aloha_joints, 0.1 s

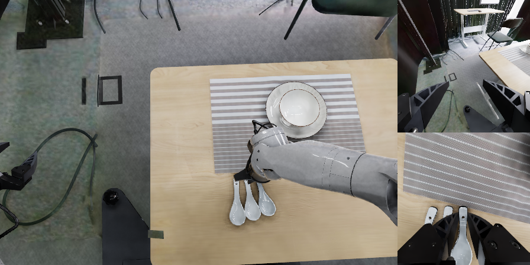R joints -49 -56 -7 -73 107 35 -38, 301 -159 17, 0 0 -100, 26 -97 0, 16. L joints 99 -85 -142 -95 25 14 -78, 350 416 229, 74 -30 -61, -37 -93 2, 80. Camera 109 16 1033, 32 -1 -95, -5 -100 0
[1.720, -1.476, -2.473, -1.651, 0.444, 0.243, -1.364, 1.00, -0.847, -0.981, -0.127, -1.276, 1.873, 0.615, -0.667, 0.20]

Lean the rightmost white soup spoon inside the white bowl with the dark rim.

[1.720, -1.476, -2.473, -1.651, 0.444, 0.243, -1.364, 1.00, -0.828, -0.936, -0.114, -1.361, 1.909, 0.626, -0.722, 0.00]
